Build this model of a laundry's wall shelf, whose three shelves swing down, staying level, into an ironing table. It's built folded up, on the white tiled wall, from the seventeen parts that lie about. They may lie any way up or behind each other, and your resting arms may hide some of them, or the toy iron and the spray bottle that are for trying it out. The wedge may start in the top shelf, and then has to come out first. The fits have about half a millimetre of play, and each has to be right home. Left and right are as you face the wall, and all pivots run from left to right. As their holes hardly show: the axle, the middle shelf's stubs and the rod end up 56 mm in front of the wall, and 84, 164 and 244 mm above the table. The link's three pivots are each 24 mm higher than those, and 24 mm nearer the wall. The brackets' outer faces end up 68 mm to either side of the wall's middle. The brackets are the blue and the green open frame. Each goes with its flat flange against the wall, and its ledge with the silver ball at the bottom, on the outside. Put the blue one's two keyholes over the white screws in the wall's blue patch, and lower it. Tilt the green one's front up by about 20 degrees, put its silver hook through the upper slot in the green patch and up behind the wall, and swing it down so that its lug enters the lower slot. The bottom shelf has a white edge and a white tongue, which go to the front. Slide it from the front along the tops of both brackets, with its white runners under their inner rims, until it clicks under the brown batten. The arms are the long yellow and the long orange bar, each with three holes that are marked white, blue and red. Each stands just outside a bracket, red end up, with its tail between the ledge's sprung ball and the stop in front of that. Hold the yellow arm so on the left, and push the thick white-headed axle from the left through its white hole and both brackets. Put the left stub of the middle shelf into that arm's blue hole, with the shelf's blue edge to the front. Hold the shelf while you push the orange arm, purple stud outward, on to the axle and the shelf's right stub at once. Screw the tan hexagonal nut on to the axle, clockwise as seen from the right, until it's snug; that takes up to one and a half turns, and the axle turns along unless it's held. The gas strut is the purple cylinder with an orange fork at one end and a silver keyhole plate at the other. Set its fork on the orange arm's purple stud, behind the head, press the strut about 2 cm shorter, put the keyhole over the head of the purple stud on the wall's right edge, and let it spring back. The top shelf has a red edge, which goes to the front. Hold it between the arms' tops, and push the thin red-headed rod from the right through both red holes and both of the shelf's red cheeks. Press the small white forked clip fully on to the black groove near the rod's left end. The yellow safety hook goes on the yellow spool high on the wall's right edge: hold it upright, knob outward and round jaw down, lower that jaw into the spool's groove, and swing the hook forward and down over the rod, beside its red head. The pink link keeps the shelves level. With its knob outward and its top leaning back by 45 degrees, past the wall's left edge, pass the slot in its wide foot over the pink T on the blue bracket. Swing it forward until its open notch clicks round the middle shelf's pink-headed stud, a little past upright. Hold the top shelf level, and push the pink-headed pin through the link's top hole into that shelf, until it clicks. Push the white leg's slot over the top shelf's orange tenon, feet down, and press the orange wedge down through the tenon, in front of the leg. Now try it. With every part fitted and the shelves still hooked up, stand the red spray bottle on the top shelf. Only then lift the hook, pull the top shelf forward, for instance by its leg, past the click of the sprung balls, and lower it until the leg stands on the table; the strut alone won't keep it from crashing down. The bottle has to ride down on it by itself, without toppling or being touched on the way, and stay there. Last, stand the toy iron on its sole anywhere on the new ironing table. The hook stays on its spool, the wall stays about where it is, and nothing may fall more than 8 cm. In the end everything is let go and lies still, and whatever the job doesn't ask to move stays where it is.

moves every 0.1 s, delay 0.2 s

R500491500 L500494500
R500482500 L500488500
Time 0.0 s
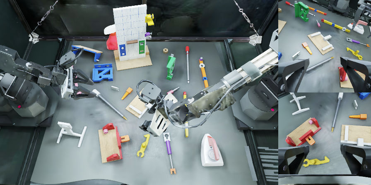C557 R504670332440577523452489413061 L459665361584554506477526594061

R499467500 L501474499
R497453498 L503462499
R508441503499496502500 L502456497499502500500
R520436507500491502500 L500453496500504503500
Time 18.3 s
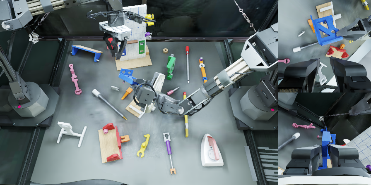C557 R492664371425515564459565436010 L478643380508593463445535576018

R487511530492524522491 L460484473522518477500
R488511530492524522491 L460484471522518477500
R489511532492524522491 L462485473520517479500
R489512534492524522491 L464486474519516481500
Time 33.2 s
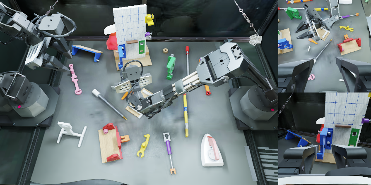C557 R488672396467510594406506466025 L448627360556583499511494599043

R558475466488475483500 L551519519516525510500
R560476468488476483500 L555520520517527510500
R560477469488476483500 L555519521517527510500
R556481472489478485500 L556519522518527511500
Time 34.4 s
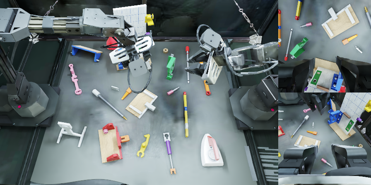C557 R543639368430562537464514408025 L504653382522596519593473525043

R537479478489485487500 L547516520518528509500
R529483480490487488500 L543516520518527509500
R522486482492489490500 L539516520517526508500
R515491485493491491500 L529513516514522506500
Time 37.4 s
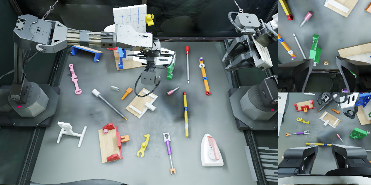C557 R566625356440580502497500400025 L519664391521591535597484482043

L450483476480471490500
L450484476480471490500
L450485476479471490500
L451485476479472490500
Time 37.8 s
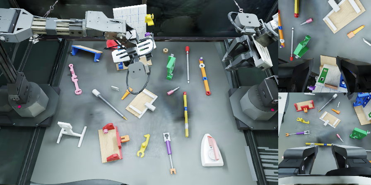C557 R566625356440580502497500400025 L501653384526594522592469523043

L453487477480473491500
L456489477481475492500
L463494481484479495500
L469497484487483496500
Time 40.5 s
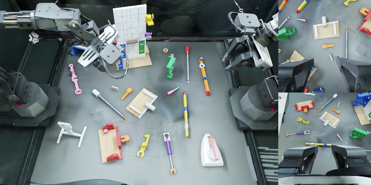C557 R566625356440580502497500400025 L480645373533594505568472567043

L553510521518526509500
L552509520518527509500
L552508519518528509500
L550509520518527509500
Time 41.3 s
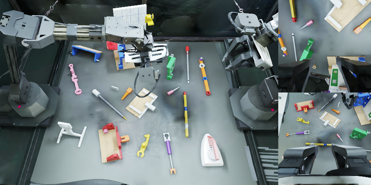C557 R566625356440580502497500400025 L515660387518594528598482497043

L536513520516523507500
L527511519513518504500
L521508517510514502500
L514504515506508500500
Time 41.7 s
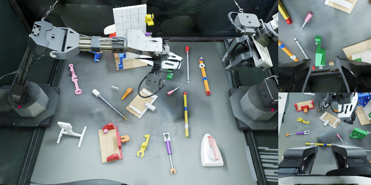C557 R566625356440580502497500400025 L527670393517590540594497465043

L509502514503504498500
L506494511502501497500
L503489510
L501488508
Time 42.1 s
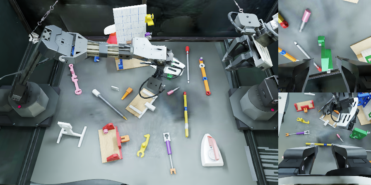C557 R566625356440580502497500400025 L532676395520588544590502456043

L501486506
L502485506
L501486506
L501487506
L501487505
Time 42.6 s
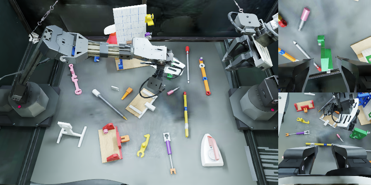C557 R566625356440580502497500400025 L532677396520588544590502456043

L502488502
L502490500
L501493500
L500497500
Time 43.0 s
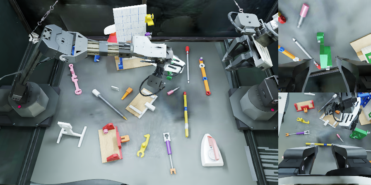C557 R566625356440580502497500400025 L532675398520587545590501456043

hold
hold
hold
L502508504
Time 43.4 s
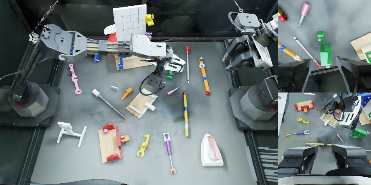C557 R566625356440580502497500400025 L532674398521587545590501456043

L503514507
L503517508
L502521509
L502524507
L502524505
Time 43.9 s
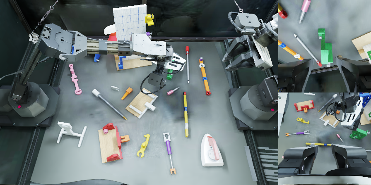C557 R566625356440580502497500400025 L533674400523586545590499456043

L501522504
L501520504
L501520504
L501521505
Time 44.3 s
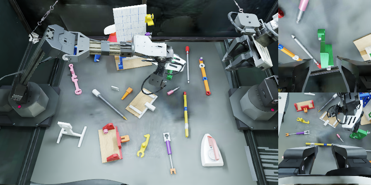C557 R566625356440580502497500400025 L534678401523586545590499456043

L501519504
L500516502
L499514501
L499513500
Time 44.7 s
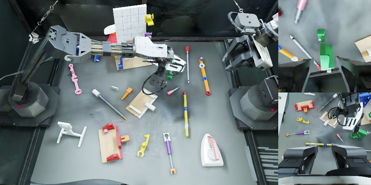C557 R566625356440580502497500400025 L535680403523586545590499456043

L499514500
L499510500
L499506500
L499503500
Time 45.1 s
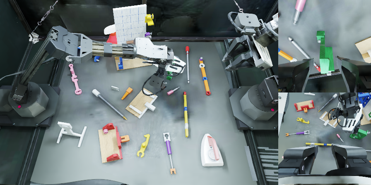C557 R566625356440580502497500400025 L535682403522587545590500456043

hold
hold
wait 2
L499501500499500501460
L500501500499500500460
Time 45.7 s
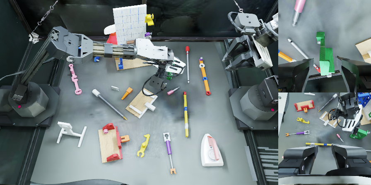C557 R566625356440580502497500400025 L535683403522587545590500456043

L500501500500500500471
L500499500500500500485
L500500500500500500485
L500499500500500500485
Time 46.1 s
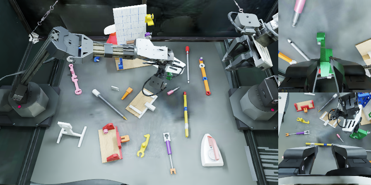C557 R566625356440580502497500400025 L535683403521587545590501456016

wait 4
L500491500
L500482500
L499470500498497500490
L498460500497494499490
L488463498492485499490
L478469497489478499490
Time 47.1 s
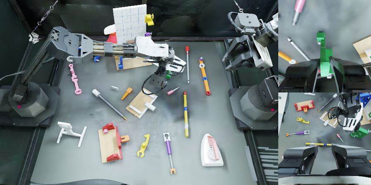C557 R566625356440580502497500400025 L534680403518588544591502458016

L469477497486473499490
L464481499485471499490
L463487503485472499490
L462493508486473500490
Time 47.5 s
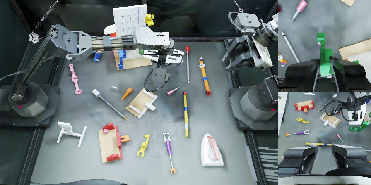C557 R566625356440580502497500400025 L525674402505594535599500483016

L470497513488478500490
L478498517491483500490
L487497518495491499490
L492497516498496499490
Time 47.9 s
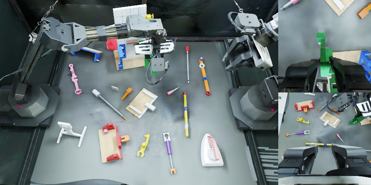C557 R566625356440580502497500400025 L514674406496598520599502514016

L497497508
L499496501
L500496498
L501496497
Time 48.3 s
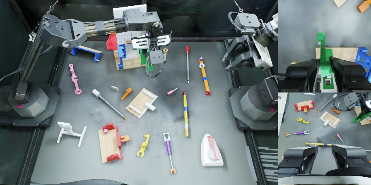C557 R566625356440580502497500400025 L511674412494598517598502521016

L501496497
L501496497
L501496497
L501496498
L501496498
L501497498
L500498499
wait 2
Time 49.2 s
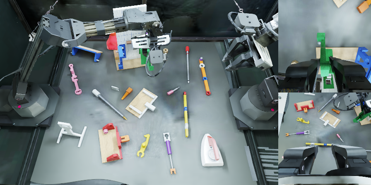C557 R566625356440580502497500400025 L511673412495598517598501520016

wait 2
L500501503499500500490
L499501506
L499500510499498499490
L499500512499497499490
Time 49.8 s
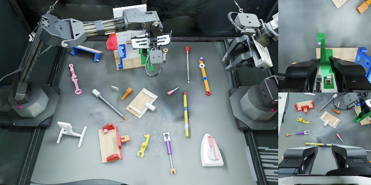C557 R566625356440580502497500400025 L511673411495599516598502519016

L498500515499497499490
L499501514
L500502510
L500504506
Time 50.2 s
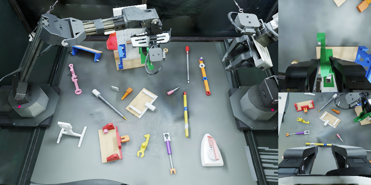C557 R566625356440580502497500400025 L511673413496599515598501520016

L501505505
L500505505
L500504505
L499505505
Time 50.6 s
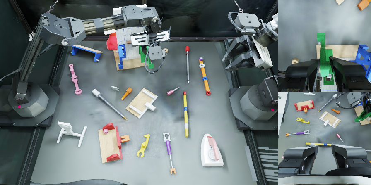C557 R566625356440580502497500400025 L511672414497599515598500521016

L500504503
L500502501
hold
hold
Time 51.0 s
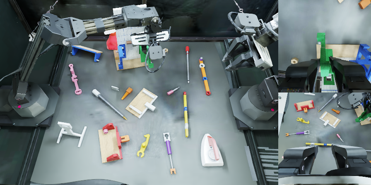C557 R566625356440580502497500400025 L511673415496599515598501522016

hold
L500501502
L499500503
L498501505
L497501506500499500490
L498501507
L498501506
L498500506
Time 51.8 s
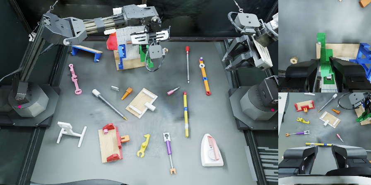C557 R566625356440580502497500400025 L511673417496599515598501522016

L499500506
L498500507
L498500507
L498499507
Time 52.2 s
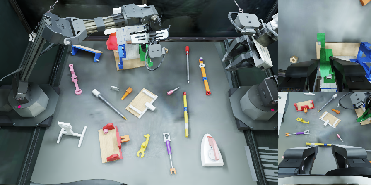C557 R566625356440580502497500400025 L511673418496599514598501522016

L499500504
L499500503
hold
hold
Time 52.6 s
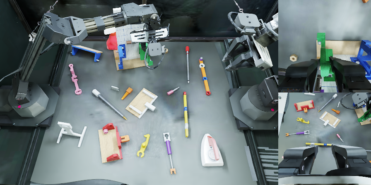C557 R566625356440580502497500400025 L510673419496599514597500523016

L499498500
L499497500
L499496499502500501490
L500498498
L500499499505500501490
L500500499507500501490
L499502499507499502490
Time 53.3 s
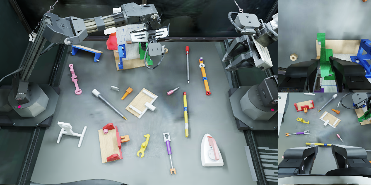C557 R566625356440580502497500400025 L510673420496599516598501522016

L499501498507500502490
L498501499508500501490
L498501498508500501490
L498499499508500501490
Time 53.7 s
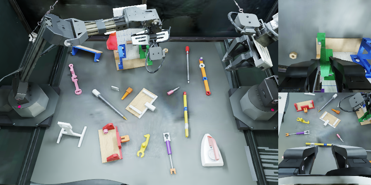C557 R566625356440580502497500400025 L510674420493597523597501522016

L499497499508500501490
L499497499508500501490
L499497500508500501490
L498498500508500501490
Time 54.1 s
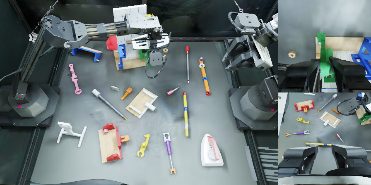C557 R566625356440580502497500400025 L510676420491594532597501522016

L498498499508500501490
L498498500508500501490
L498498501509500501490
L498499502509500501490
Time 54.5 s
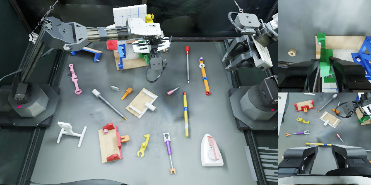C557 R566625356440580502497500400025 L510677419490591540598501522016

L497499504509500501490
L497498505506500501490
L497497505504500500490
L497497505
